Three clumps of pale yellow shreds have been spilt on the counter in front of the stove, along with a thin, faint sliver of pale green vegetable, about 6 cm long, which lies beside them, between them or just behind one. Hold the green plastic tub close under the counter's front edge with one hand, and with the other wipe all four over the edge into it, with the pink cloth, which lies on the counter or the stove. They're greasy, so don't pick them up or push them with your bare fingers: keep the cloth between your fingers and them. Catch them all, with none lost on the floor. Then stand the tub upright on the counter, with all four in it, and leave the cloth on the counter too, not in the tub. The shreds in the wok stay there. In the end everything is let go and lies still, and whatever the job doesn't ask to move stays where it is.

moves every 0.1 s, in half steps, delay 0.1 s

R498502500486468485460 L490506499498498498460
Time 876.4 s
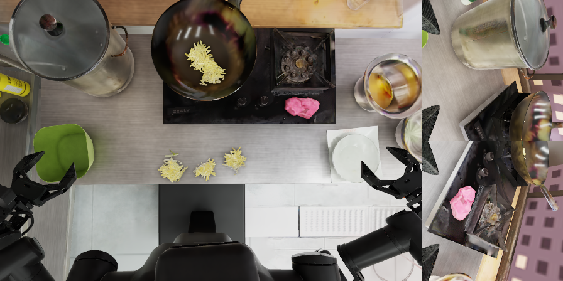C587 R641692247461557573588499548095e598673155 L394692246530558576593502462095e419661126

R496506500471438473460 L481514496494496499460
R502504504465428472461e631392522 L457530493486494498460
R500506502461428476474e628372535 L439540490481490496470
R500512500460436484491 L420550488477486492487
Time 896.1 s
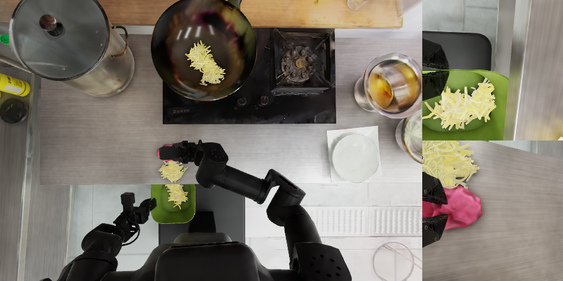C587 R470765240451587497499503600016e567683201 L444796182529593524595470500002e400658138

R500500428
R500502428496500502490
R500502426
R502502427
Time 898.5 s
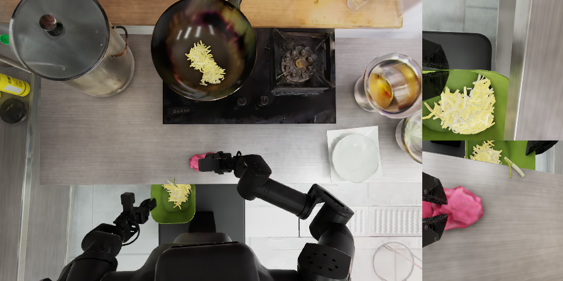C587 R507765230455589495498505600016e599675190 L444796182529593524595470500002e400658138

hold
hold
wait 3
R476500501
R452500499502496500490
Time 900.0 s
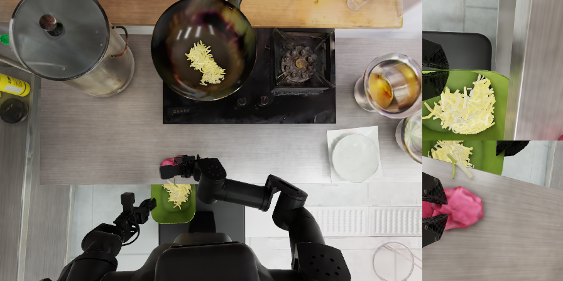C587 R471765223458590493486501599016e570684197 L444796182529593524595470500002e400658138

R487500439
R493500436
R498500440
R500502444
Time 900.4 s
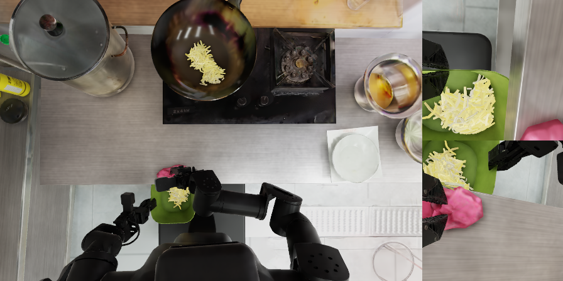C587 R469765212458590493486501599016e569685192 L444796182529593524595470500002e400658138

R500502466
R502502484
hold
hold
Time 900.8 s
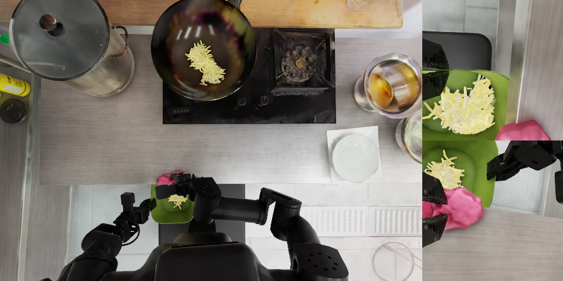C587 R469765208458590492486502599016e569686189 L444796182529593524595470500002e400658138

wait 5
R519500512 L476500499
R539500522 L451500497
R569500543 L414504469
R587500557502500498490 L399504440
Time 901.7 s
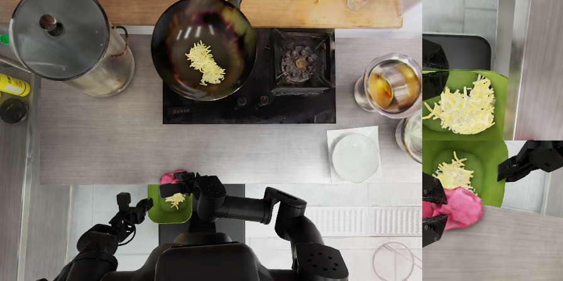C587 R476765211457590491485502599016e576684190 L436796182530592526595469499002e397655138

R597500564 L412486431
R595500562 L434466443
R597500562502502496490 L465428472
R599500564 L480402486e455404493
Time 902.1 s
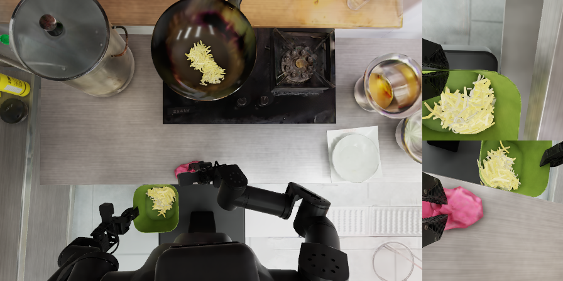C587 R494765222459591492485502599016e589679193 L422789171529593525596470500002e391644138

R578498552 L490384497e454390503
R563498544 L490382497
R533498523500500498534 L492378503
R513500513500500498534 L497376506
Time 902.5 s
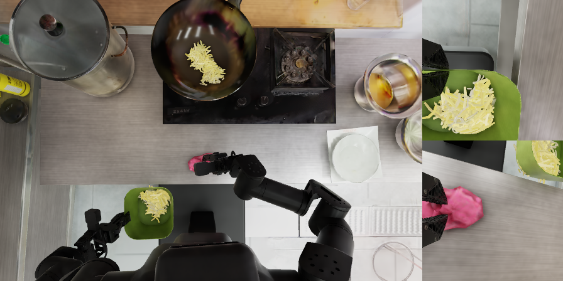C587 R506765229459591492485502599017e597675194 L420768173529592526595470500002e383626139

R500478504500500500530e501500494 L500406536
R500456502500500500514e505498493 L497438567e495452511
R506442501500500502540 L500470609e490498519
R520440502500500502540 L500490631
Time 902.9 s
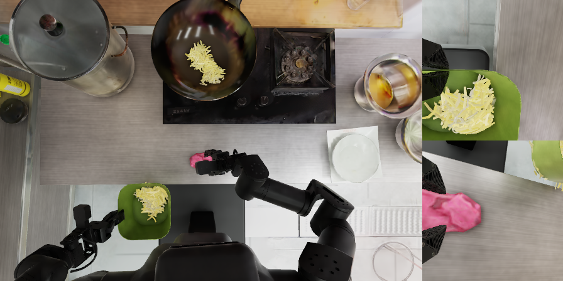C587 R507760230460591492485502599052e600674193 L420752183529593523595470501002e379612146

R553452504500500500538 L503500644
R575462504500500500521 L504500646
R579476504500502498509 L499500643
R570482501 L499500641
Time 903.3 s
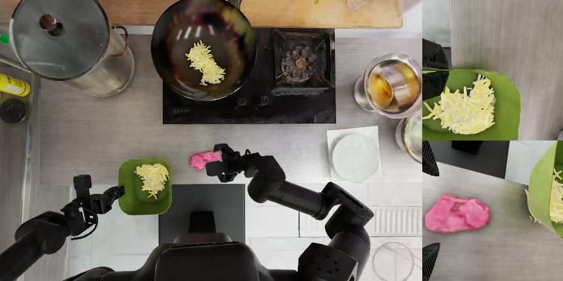C587 R517751230459591492485502599093e608668192 L421752209529593523595469501002e374618159

R538490500 L499500625
R514498501 L498502609
L497510569
L496516541
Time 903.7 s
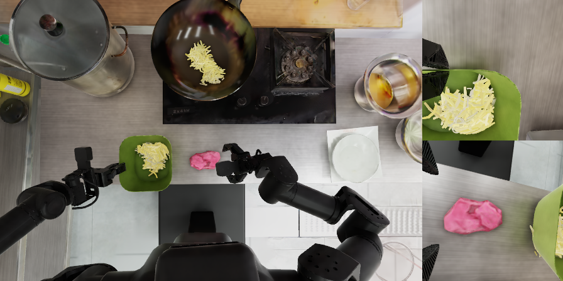C587 R524749230460591492485502599095e614663189 L422752232530592524595470500002e372622176

L496524517
L497528508
L498518502
L498508498
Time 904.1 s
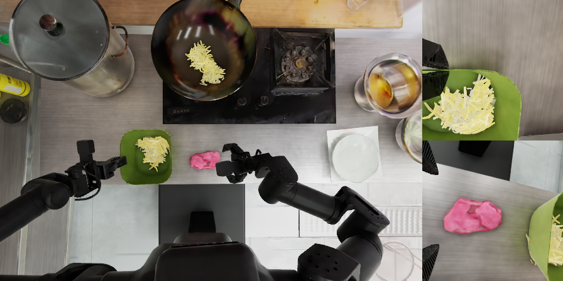C587 R524749230460591492485502599095e614663189 L421756236529592525595470500002e373623185

L498502496
L498502496
L496502496
L496502496
L498502496
L498502496
L498502498
L498502498
L498502498
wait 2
L498500498498500500540
L498500498498500500540
L501496506502500500538
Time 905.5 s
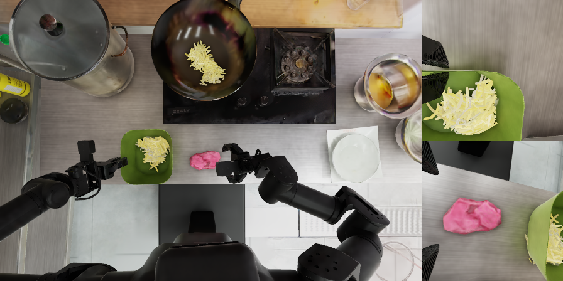C587 R524749230460591492485502599095e614663189 L421757235529593523595470500017e373623185

L503496508502500500520
L496472498502500500508
L489450491
L479424488502498500540
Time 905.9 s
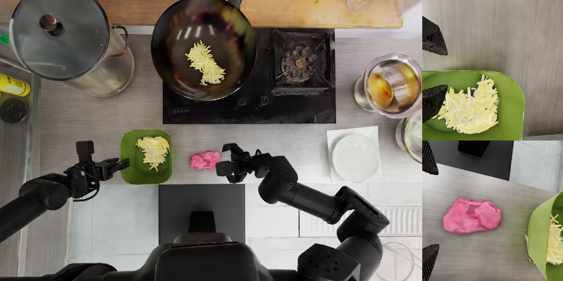C587 R524749230460591492485502599095e614663189 L420754234529593523596470499046e373622180

L475406489502498500540
L475412495504498500540
L478428498504498500523
L490460501504500500511
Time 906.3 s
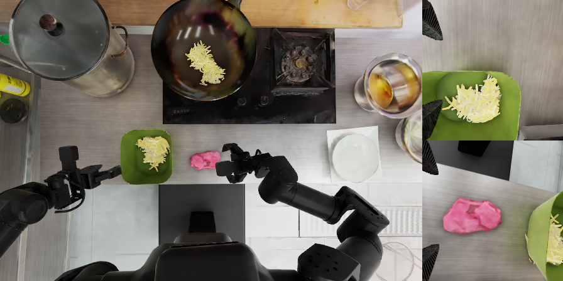C587 R524749230460591492485502599095e614663189 L415737230529593523595470500092e374620161

L498486504
hold
hold
hold
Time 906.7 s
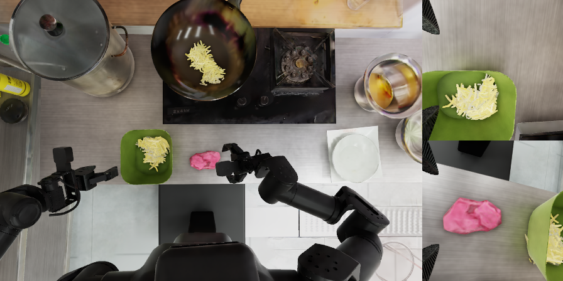C587 R524749230460591492485502599095e614663189 L414735230529593525596470500096e374619157

hold
hold
hold
hold
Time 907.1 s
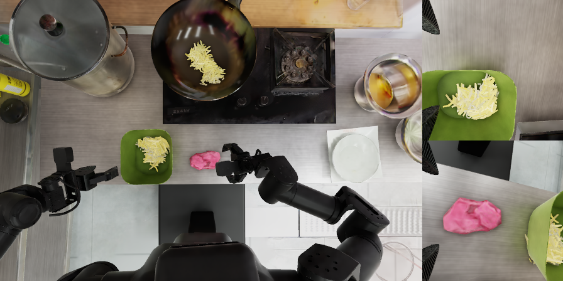C587 R524749230460591492485502599095e614663189 L414735230529593524595470500096e374619157

hold
hold
hold
hold
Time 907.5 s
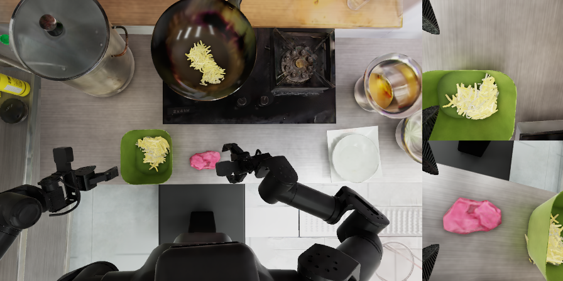C587 R524749230460591492485502599095e614663189 L415735230529593525595470500096e374619157

hold
hold
hold
hold
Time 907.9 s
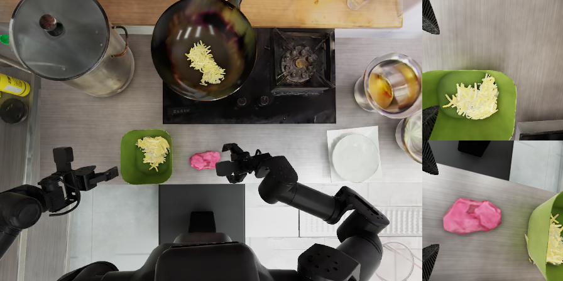C587 R524749230460591492485502599095e614663189 L415735230529593525595470500096e375619157

done
